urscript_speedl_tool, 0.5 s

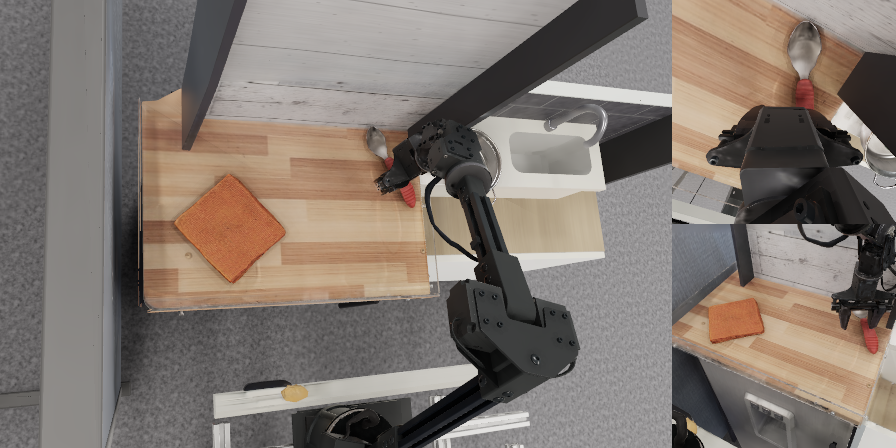R 336 680 220, -1 100 -2, 86 2 50, 38. Camera 716, 33 92 20, 94 -34 0

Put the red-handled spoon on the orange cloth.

speedl(in_tool([-0.002, 0.015, 0.001, 0.01, 0.01, 0.00]), a=5)
rq_move(65)
